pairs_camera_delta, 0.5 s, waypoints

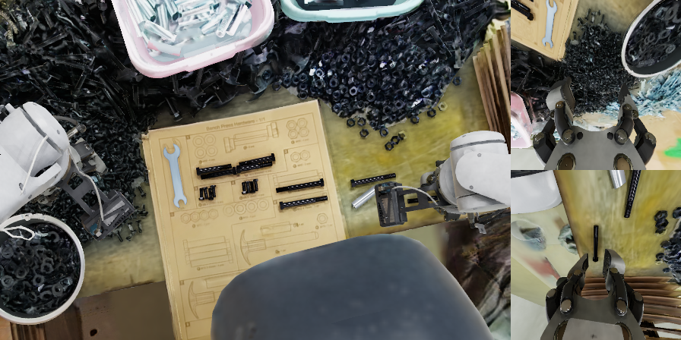R 308 42 1207, 0 16 99, -13 -98 16, 27. L -281 15 1088, 0 16 99, -74 67 -11, 79. Camera 1242, 0 -16 -99

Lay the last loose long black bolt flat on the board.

R: position x=+4 y=+6 z=+27 rotation rx=+0.0 ry=+0.2 rz=+0.5 grip=+1 | L: position x=+0 y=+0 z=+0 rotation rx=+0.0 ry=+0.0 rz=+0.1 grip=+1
